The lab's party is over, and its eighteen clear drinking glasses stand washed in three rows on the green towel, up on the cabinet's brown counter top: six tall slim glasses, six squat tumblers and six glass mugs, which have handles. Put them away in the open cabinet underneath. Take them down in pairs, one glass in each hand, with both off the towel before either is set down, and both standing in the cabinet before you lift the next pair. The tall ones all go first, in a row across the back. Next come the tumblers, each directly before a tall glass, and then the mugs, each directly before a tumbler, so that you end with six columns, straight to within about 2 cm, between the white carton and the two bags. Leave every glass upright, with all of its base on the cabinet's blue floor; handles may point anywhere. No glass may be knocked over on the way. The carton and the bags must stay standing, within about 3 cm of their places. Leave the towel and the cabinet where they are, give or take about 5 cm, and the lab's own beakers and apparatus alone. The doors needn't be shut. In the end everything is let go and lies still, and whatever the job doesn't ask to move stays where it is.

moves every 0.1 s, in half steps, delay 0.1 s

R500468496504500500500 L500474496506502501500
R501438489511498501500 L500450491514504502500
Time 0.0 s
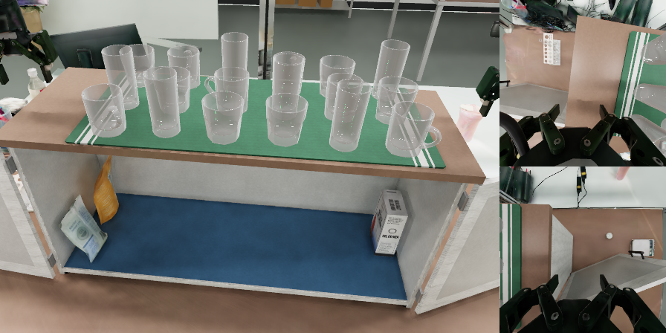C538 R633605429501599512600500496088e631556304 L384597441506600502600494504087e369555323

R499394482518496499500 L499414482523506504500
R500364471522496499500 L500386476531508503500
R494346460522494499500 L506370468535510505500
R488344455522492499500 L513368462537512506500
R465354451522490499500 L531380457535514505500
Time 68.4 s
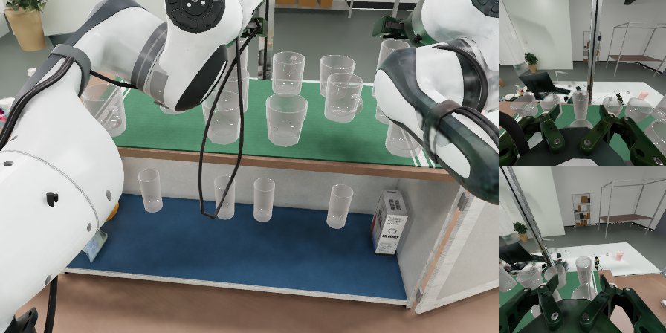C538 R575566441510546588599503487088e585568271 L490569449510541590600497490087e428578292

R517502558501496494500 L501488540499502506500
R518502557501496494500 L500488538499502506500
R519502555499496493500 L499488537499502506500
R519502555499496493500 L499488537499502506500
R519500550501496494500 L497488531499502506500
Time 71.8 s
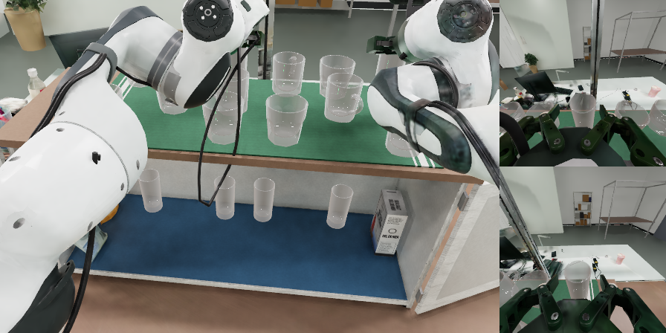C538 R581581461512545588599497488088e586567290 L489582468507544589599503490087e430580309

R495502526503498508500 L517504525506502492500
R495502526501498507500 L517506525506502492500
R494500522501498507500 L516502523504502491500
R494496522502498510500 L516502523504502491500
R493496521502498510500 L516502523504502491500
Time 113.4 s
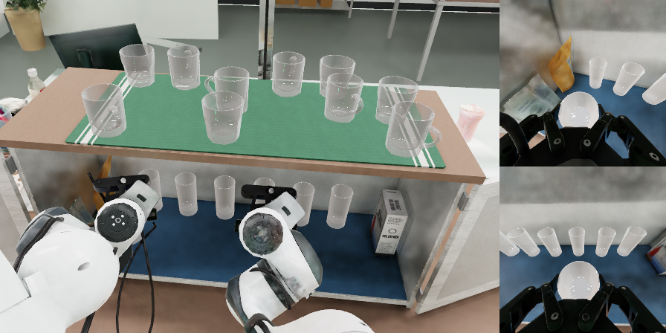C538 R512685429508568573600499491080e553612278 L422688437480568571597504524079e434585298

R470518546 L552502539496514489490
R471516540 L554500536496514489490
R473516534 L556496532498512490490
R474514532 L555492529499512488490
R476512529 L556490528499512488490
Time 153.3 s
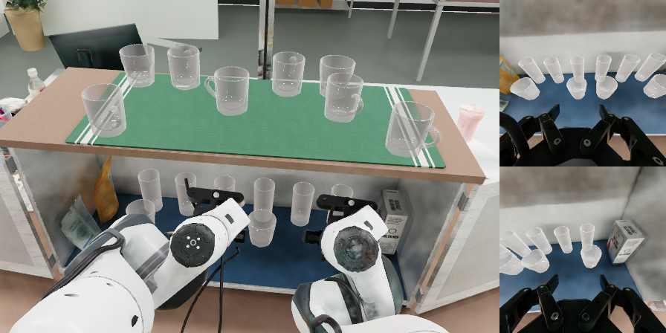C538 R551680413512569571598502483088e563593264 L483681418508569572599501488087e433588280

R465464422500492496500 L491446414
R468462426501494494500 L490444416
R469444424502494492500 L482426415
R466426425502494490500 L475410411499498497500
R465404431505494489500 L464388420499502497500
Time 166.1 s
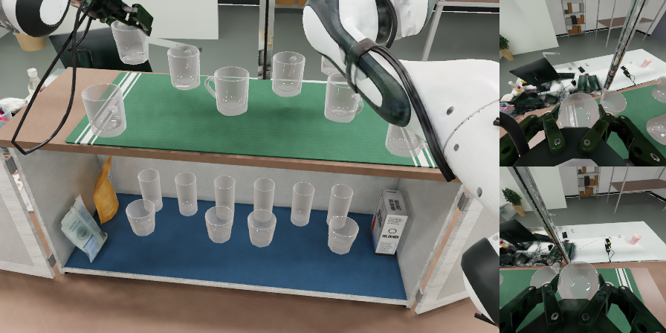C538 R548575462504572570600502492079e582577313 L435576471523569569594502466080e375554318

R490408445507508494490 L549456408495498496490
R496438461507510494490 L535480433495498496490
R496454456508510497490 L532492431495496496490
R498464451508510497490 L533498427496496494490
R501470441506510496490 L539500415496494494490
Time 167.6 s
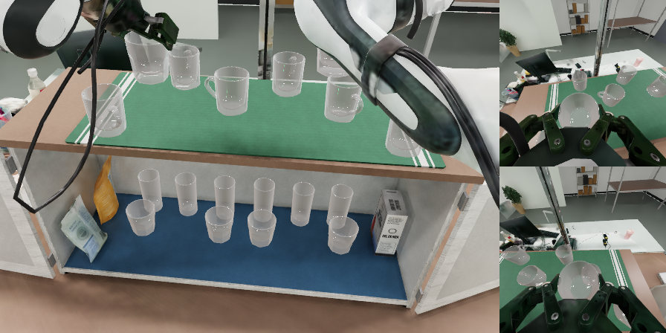C538 R539564429507573568600500490079e582569289 L454570430518569570596502473080e383554283

R493482444512508499490 L538496421497496497490
R491482432512510497490 L543496412497496497490
R495480449513510495490 L535496428497496497490
R494478445515510496490 L537498424
R495480438516512494490 L537502420497496497490
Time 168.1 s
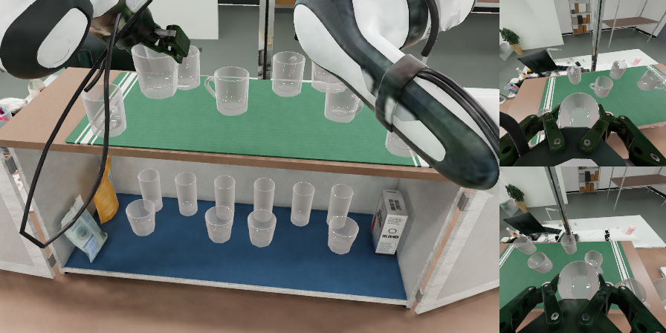C538 R535565417504574567600502492079e584568278 L460570417516569571597502476080e385557273

R494480427517514492490 L543506412497496497490
R498476442517514492490 L536502426
R498482437517514492490 L534512425497496497490
R499486434515516491490 L534522425497496497490
R497492424515516491490 L537532418497494497490
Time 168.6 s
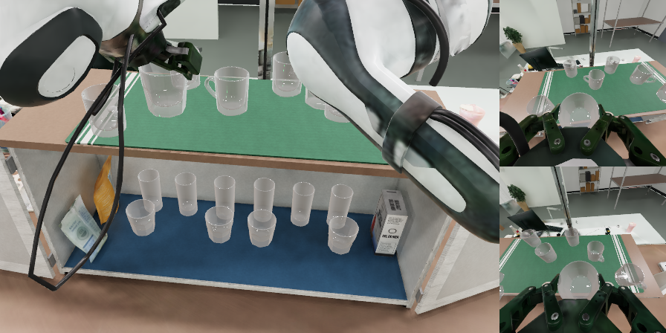C538 R531567405504574567600503492079e585569268 L465571405515568571598502478080e385560265

R501488439514514493490 L533524434
R501498441516514494490 L528536438
R501510441516514494490 L524548443497496497490
R499522434515514496490 L525564441497496497490
R502512448515512496490 L523550454
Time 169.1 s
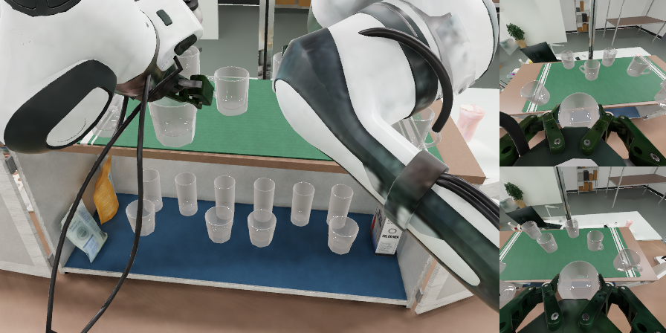C538 R529571392506574567599501490079e585572258 L469579394513569571598501482080e386565258

R502522457515512496490 L521556463499498497490
R501534463517510497490 L520560472502498496490
R500548467516510499490 L520574476
R499532478518510499490 L518556480
R502536486520508500490 L515560482502498496490
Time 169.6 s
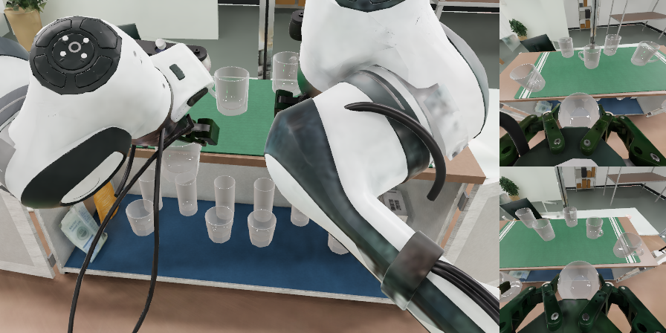C538 R527584381509575566599499488079e586577247 L471594387509570571599502485080e386569252

R502542495520508500490 L514562484
R503554499517508501490 L517574488
R502538501517508501490 L516556490
R499544506518508499490 L516560490502500495490
R498548510518506499490 L514562489
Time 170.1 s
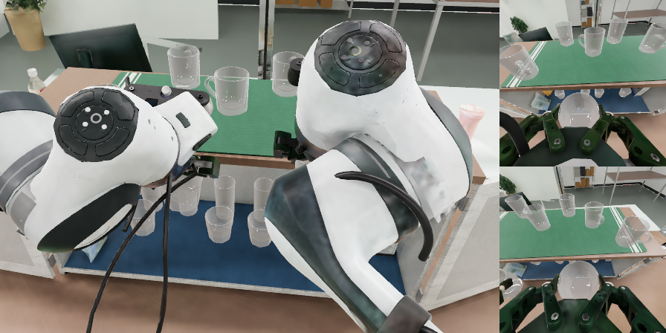C538 R528596378510575566599499487079e586581240 L470608386508570571599502487080e387571249

R497560512518506499490 L516572490502498495490
R499542513518506499490 L516554490
R501544512520506500490 L515556491
R499546513519506502490 L515558496503498497490
R499558513519506502490 L515570496
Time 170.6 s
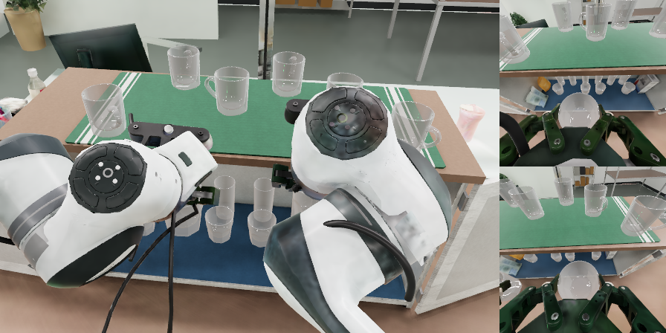C538 R528612378510574566599498487079e586585236 L470624385507571570599501489080e388572248

R499540513518506499490 L516554499
R500542513518506499490 L515556500503498497490
R498546514518506499490 L515560500504498495490
R498556514517504501490 L517570501504498495490
R498540514518504499490 L518554499
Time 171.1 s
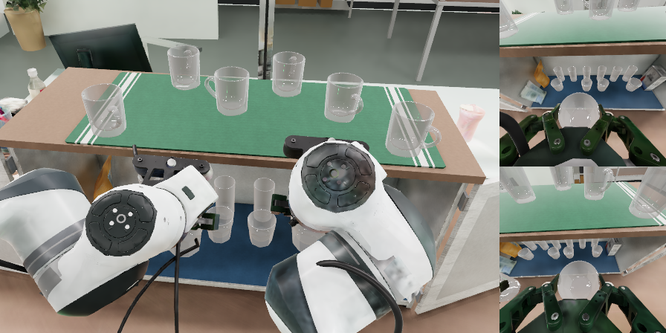C538 R528626378510575566599499486079e585588234 L469638384506570571600501491080e392574248

R499542517518504499490 L517558506
R498546519518504499490 L518560513502498496490
R497558521517504501490 L519572517
R497540521517506501490 L520556514
R498542528518506499490 L519558522
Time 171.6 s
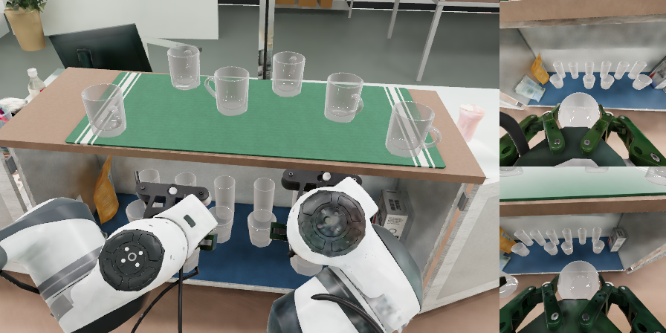C538 R529640378510575566599499487079e584591233 L467651386504569572600502493080e398576248

R499544535518506499490 L520560529499500493490
R498556543518504499490 L519570535497500492490
R498540543518504499490 L522558528494500493490
R501540555518506499490 L524554535494502493490
R500542564517506501490 L526548540493502490490
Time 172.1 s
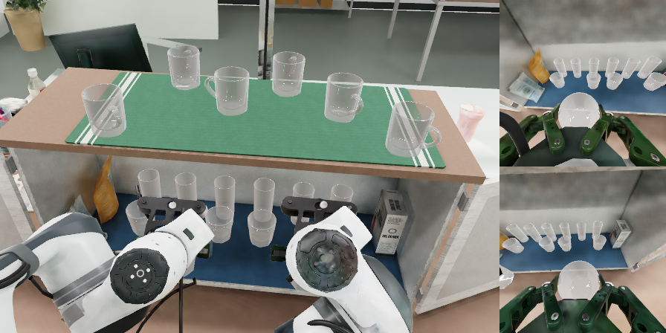C538 R529654378510574566599499487079e582593233 L464663393501567574600504495080e408578253

R500552572515504500490 L526552549493502490490
R497538565515504500490 L529540537493502490490
R498538572513504500490 L531532543493502490490
R497536580511502501490 L535526549494504489490
R495542588511502501490 L535526558494504489490
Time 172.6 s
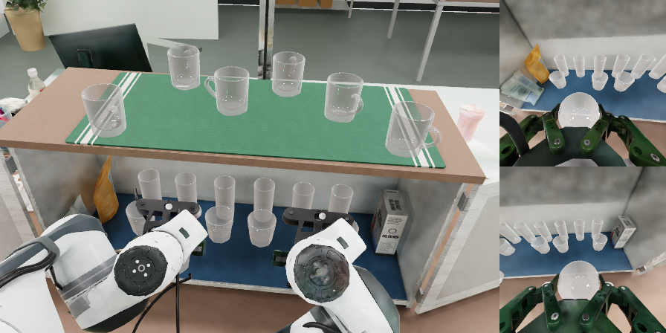C538 R532666386511572568599499485079e575595239 L459673403499568574600504498080e418579263

R489530576509500500490 L538518546495506491490
R486528584508498502490 L538516552495506491490
R483526591506498501490 L538512557494508493490
R482530602505498502490 L536514565494508493490
R480522588 L539506553494508493490
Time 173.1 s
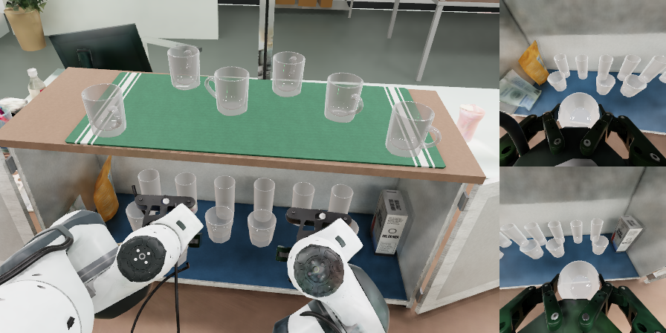C538 R535675397513570570599498483079e567598248 L455680413498568573600503500080e425580274

R482522593505496502490 L539506559494510493490
R482522597503496503490 L542506563497510492490
R483526604503496503490 L538508570497510492490
R482518588 L541502559497510492490
R482518593502496505490 L542500563497510492490
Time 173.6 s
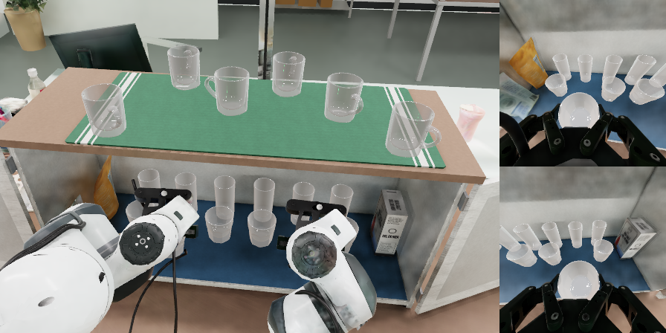C538 R537680409514570570598498483079e561600259 L452684423497568573600503501080e430581286

R481518595502496505490 L542498567497510492490
R481522595502496505490 L541498569497510492490
R482520588502496505490 L543494566499510493490
R482516582504496506490 L545488560500510491490
R482510573505498504490 L548484553502510492490
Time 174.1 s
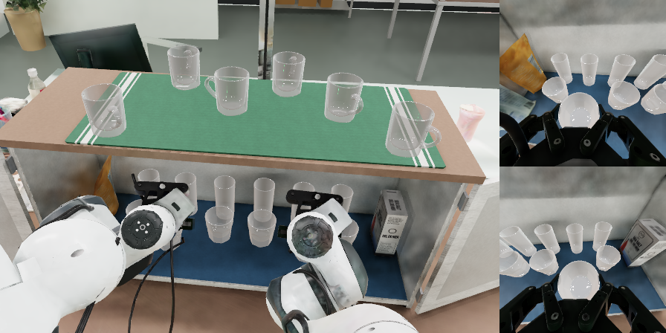C538 R539686423514570570598498483079e557601274 L448690434497570572600504501080e432583300

R480508563505498504490 L549482547502510492490
R481506557505498504490 L551480543502510492490
R483506552505496502490 L551476539503510493490
R484506550505496502490 L551474537503510493490
R486506551505498502490 L552474535503510493490
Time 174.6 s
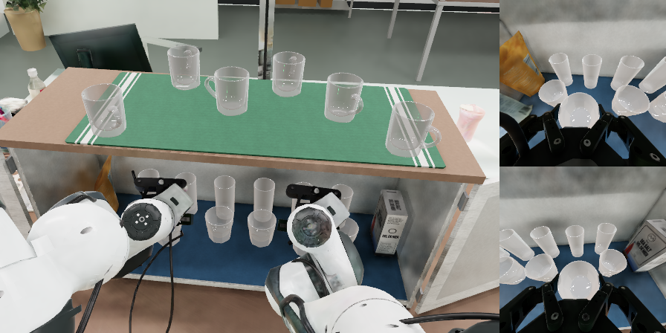C538 R539688430513571570598499483079e556602281 L447693440497570571600503502080e433584307

R486504551 L552474535503510493490
R486504551505498502490 L551474537503510493490
R486502546506498501490 L550472534505510494490
R485502542506498501490 L552470530505510494490
R485500537506498501490 L554468527505510494490
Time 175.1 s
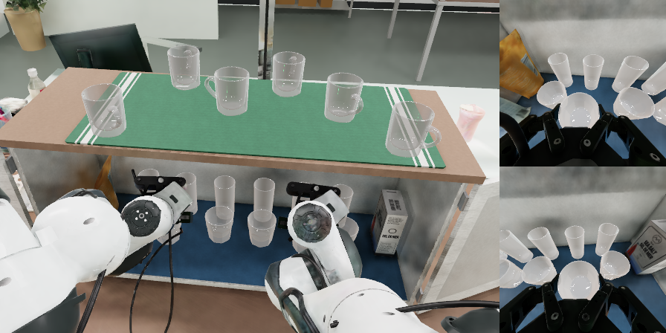C538 R539689433513571569598499483079e556603284 L446694442497571571600502502080e432584310

R485500533506498501490 L555468523504510495490
R485500533506498501490 L556466521504510495490
R487500534506498501490 L554466522504510495490
R489500530506498501490 L546472519504508495490
R494500523 L529480513502504496490
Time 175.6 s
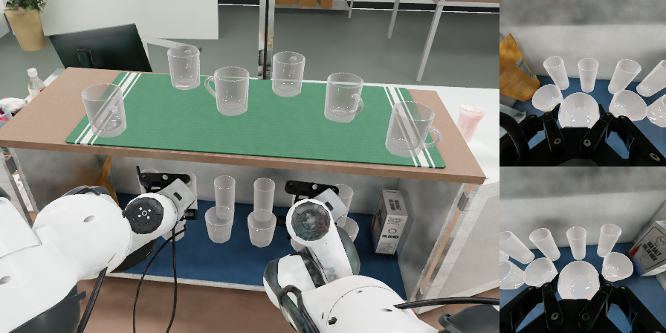C538 R538689434512571570599500483079e556603286 L449692444499570571600502499080e432584311

R496500514 L513490506
R498498505
L498502495
R500496496 L496502494
R501496494 L499502493
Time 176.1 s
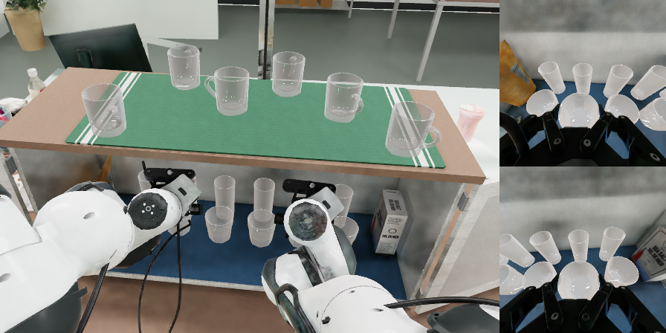C538 R537690438512569571599500484079e555606288 L453690446502569573600500497080e432584312

R502496495 L498500495
R502498495 L496500494
R502498495 L496500494
R502498495 L496500494
R502498495 L496500494
R502498495 L496502494
R502498495 L497502497
R502498495 L497502497
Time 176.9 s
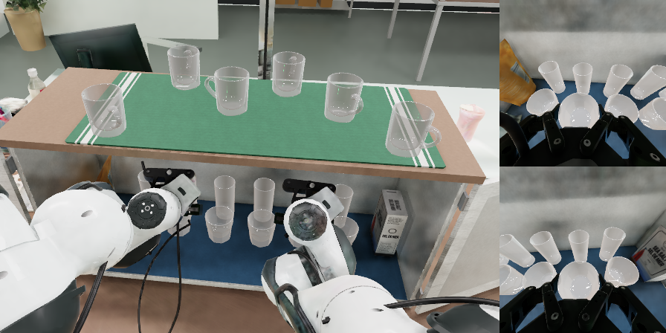C538 R537690438512569572599500484079e555606288 L453690446502569572600500498080e432584312

R502498495
R502498495
R502498495
R502498495
R502498496
hold
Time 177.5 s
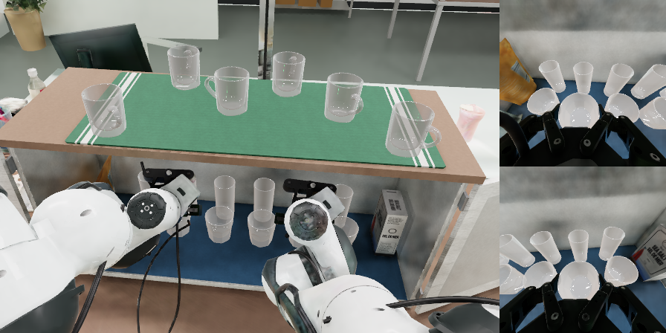C538 R537690437512569571599500484079e555605288 L452690445502570572600500498080e432584312

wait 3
R501510516 L501508516
R506518531 L501518531
R507530543 L502528543
R505540551 L502534554
R499542555 L505534557
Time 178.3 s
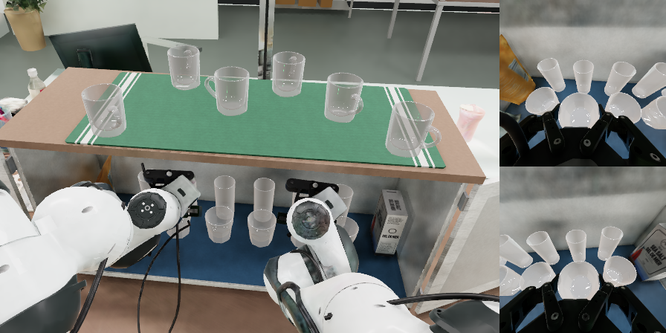C538 R539691438512570571598500483079e555605289 L452692446502571571600500498080e432584314

R492534547 L505526551
R488534541 L508528541506502501490
R487534534 L507528532506502501490
R487536529 L509530528506502501490
R489536528 L506528529506502501490
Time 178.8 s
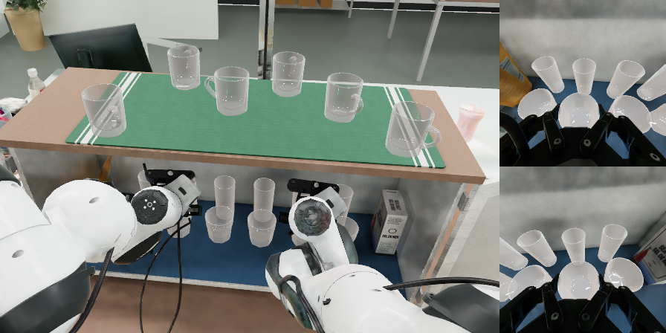C538 R540695442512571570598501483079e555606294 L452696450501572570600500498080e432586319

R489532528 L506522529507502499490
R489532528 L506522529507500499490
R489532528 L506524529507500499490
R489530528 L507522527507500499490
R490526526 L507518527508500497490
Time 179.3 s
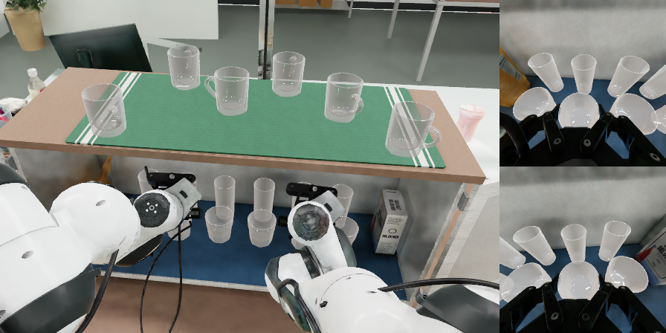C538 R540698442512570570599500483079e555608295 L452699451501572569600501498080e433588321

R490522526 L505514527508500497490
R490518526 L506510525508500497490
R489518524 L506508525508500497490
R489518524 L506508525508500497490
R492516523 L505510522506498496490
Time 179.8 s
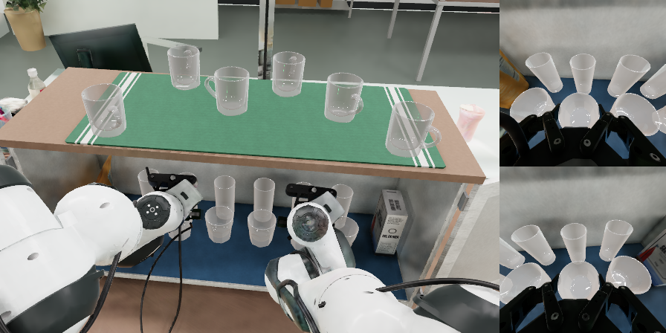C538 R539699443512570570599500483079e555609296 L452700452502571570600501497080e433590321

R494512517 L501510516
R496506509 L503506508
hold
R498498495 L501496498
R501498494 L500496496
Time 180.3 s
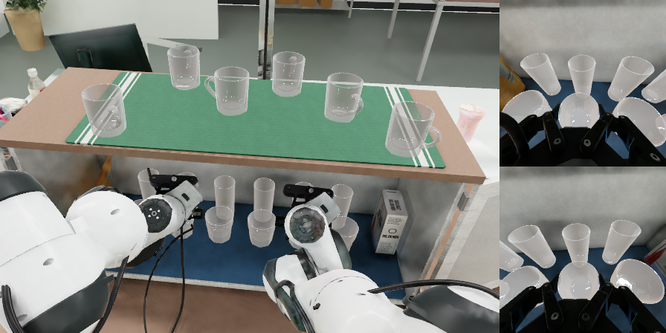C538 R538701446512569572599500484079e554613298 L453702455502569572600500497080e435593323

R501498494 L497496497
R501498494 L497496497
R501498494 L497496497
R501498494 L497496497
R501498494 L497496497
R501498494 L498496495
R501498494 L498496495
R502498495 L498496495
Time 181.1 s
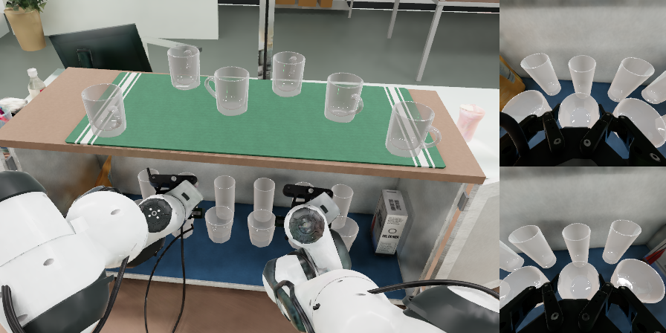C538 R538701446511569572599500484079e554613298 L453702455502569572600499498080e435593323

R502498495 L498498495
R504498495 L498498495
R504498495 L498500495
R504498495 L496500494
R504498495 L496502494
R503498497 L495502496
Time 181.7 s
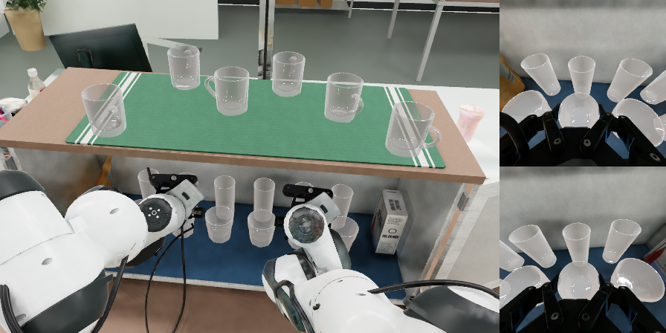C538 R538701446511569571599500484079e554613298 L453701455502569572600499498080e435593323

R503498497 L496500498
hold
hold
hold
hold
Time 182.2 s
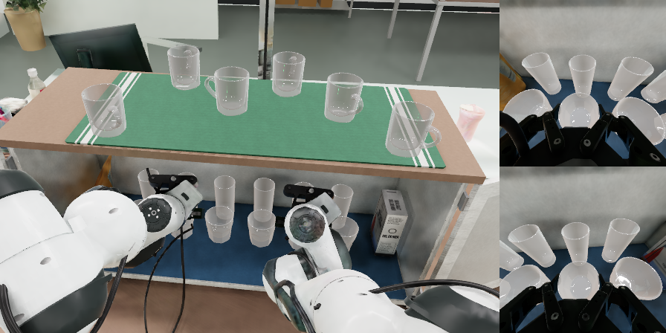C538 R538701445512570571599500483079e554612298 L453701454502570572600499498080e435592323

hold
hold
R499500502501498498514 L500500500502500501514
R499500502501498498509 L500500500502500501507
R499500502501498498509 L500500500502500501507
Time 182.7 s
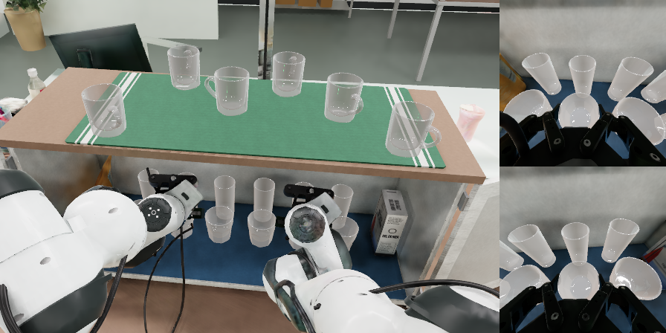C538 R539701445512569571599500483080e554612298 L453701454502570572600500498081e435592322

R499500502501498498506 L500500500500500500506
R500504500 L498506499
R501508498 L499508497
R501508498 L499508497
R501508498 L499508497
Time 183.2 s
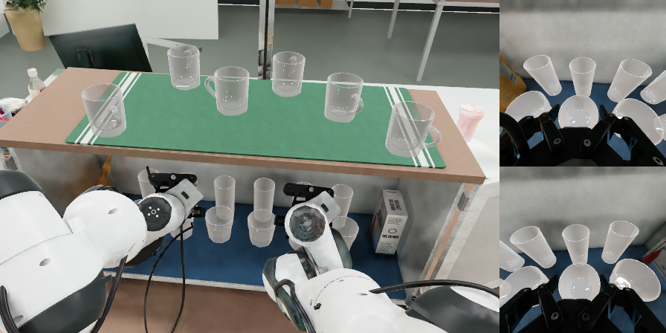C538 R539700446512569571599500484088e554612298 L453700454502569572600500498087e435592322

R500508500 L501508498
R498506499 L503506499
L503506499
R498488490 L501492489
R497474479 L500480480
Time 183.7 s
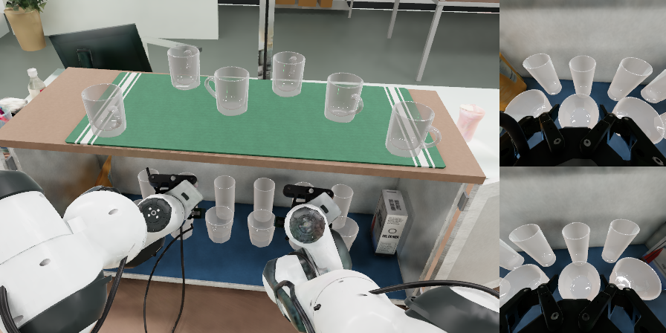C538 R538701445512569571599500484088e554612297 L453701454502569572600500498087e435592321

R494454455 L499458460
R492434437 L499438440
R491430419 L504430425
R492436406 L507436413498500499500
R495446401495504502500 L510444410
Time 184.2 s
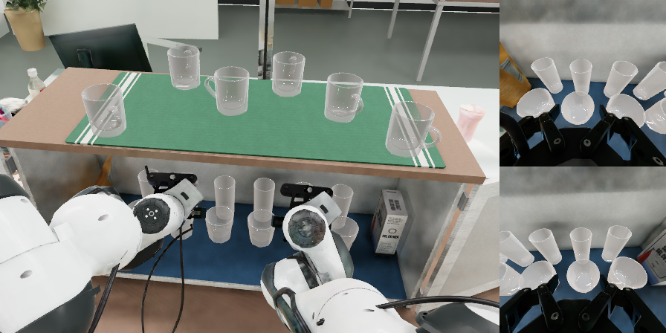C538 R535692438510567573599500486088e554608288 L454694447502569573600500497087e434588314

R497454400495504502500 L511454413
R499460401495504502500 L512458415497502501500
R498462403495504502500 L515462419
R502472428495506502500 L507472442
R499470429495506502500 L509472442
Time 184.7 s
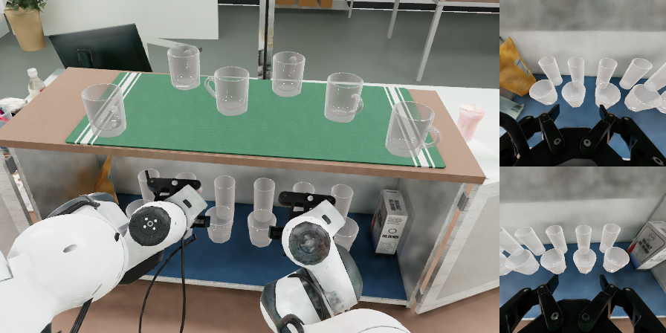C538 R532684421509568573599499488088e557602271 L459686432503570572600500495087e431581298

R497464428495506502500 L510470441
R495458419497504503500 L515464434
R497466435 L513470447
R496460432 L515470443499500497500
R497452430495504502500 L513470442
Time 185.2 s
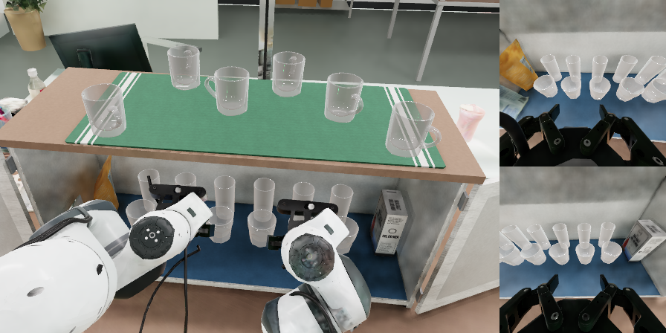C538 R531679408508568572599500489088e562599259 L462682421503570571600501494087e428579286

R494442427495504502500 L514466436
R495452443497504503500 L511472448
R495446443497504503500 L512468446500498496500
R496438446497504503500 L509462447
R495426443497504503500 L509456442
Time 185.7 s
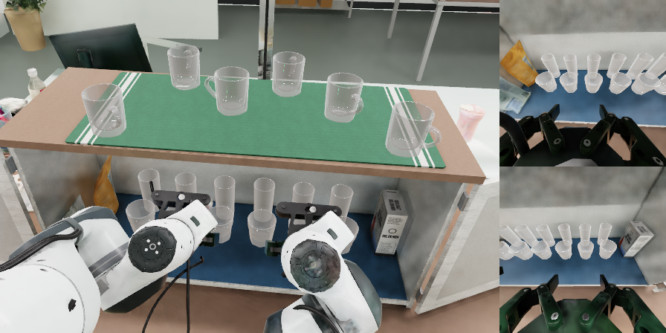C538 R529670397508569572600499490088e568597248 L466677410504570571600501492087e423577275

R496440456497504503500 L506464454
R495420454 L505450445499498497500
R495398454 L504434438
R494368460 L497406435
R492348465497504503500 L492386430502500496500
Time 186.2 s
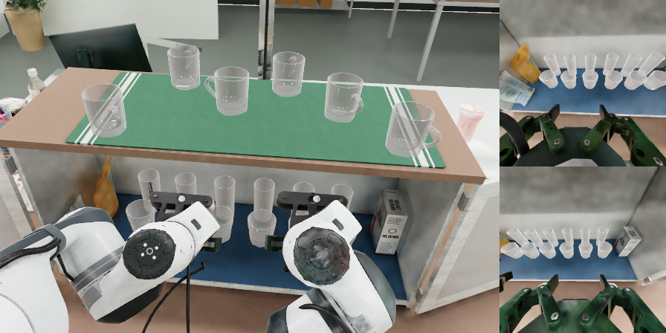C538 R528656390507570571600499491088e575593240 L468669400505572570600501492087e414575265

R487340474 L477370445
R486338483 L465358462503500499500
R485338489 L451352482
R484340491496500500500 L444348497505498502500
R483340490 L439346503507498503500
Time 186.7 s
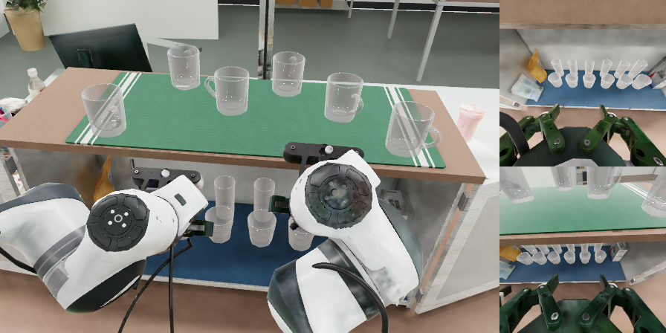C538 R528628386508570571599500489088e582589237 L464648391507574567600498492087e396571254

R483338490494496499500 L440344506507498503500
R485338495494496499500 L442342507507500503500
R487336500494496499500 L443340505505500502500
R497338521496496500500 L443340505505500502500
R506342536496496500500 L443340505505498504500
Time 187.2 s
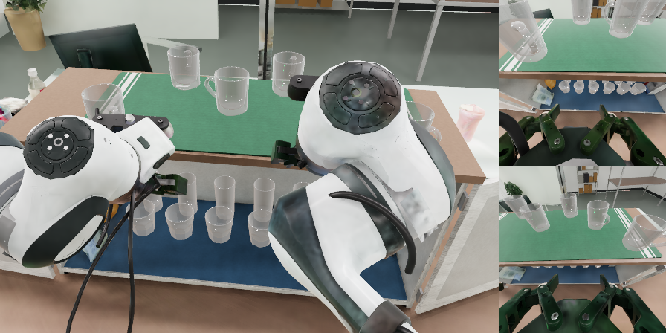C538 R528600385507571570600500490088e584583241 L453623392508575566600498491087e386571248

R524360564496496500500 L440340506505498504500
R536378585494494499500 L439340507506498507500
R542412592494494499500 L440356510506498507500
R542440587496494500500 L443372514506498507500
R534458579496492500500 L444386516506496507500
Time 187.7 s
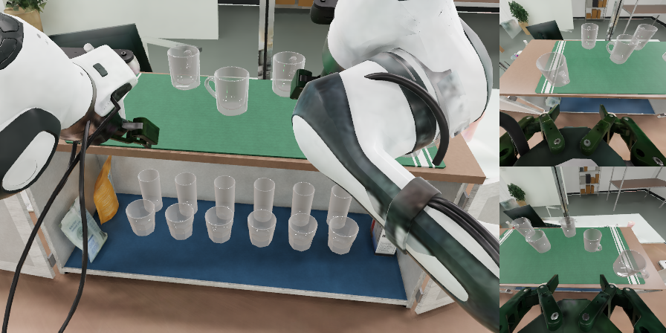C538 R536580400505572569600500493088e585574254 L444598394509575565599497490087e382571247

R512470550498494499500 L458416514506496507500
R509474552503494499500 L455422526506496507500
R512476556503494497500 L450426537506496507500
R517478563505494498500 L447426544504494506500
R516478560503494499500 L450432543501494507500
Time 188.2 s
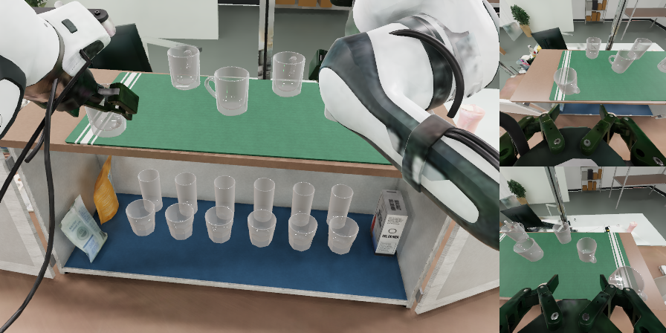C538 R543579411503574567600500495088e587569263 L438586396509575566599497490087e381570248

R513476552503494499500 L457446546501496507500
R507474543503494499500 L464458545503496508500
R501472536504496500500 L467468542504496506500
R497472530 L472472538504496506500
R495472526 L473470534506496507500
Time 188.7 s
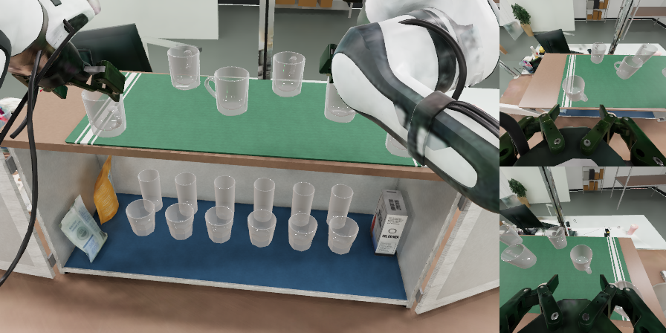C538 R548580420502574567600500497088e588566269 L433582401509576565599497490087e381567252

R494474523 L474468532506496507500
R496472523503496499500 L474466532508496506500
R496472523 L473466534508496506500
R496472523 L475466535508496506500
R494470519 L480468530508498506500
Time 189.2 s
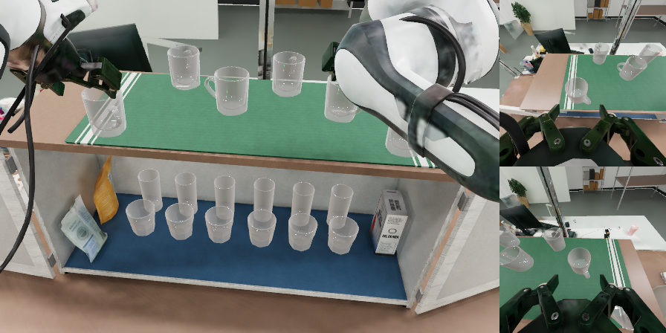C538 R550581423502574567600500497088e589566272 L430582404508576564600497491087e382566254

R490470513 L483468527508498506500
R488470508 L485468524508498506500
R487470505 L485466519508496506500
R489472506 L485466519508496506500
R489472506 L485468519508496506500
